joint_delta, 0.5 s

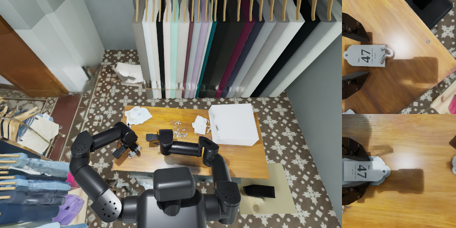R joints -61 -7 86 -90 21 82 77, 405 30 16, 0 0 -100, 100 -1 0, 43. L joints -94 48 -115 -99 -77 -65 -17, 375 261 10, 0 1 -100, 70 71 1, 66. Camera 11 6 1285, 46 -1 -89, -2 -100 1

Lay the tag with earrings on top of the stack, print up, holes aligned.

R501500500499508500504513 L500500501498497499505476
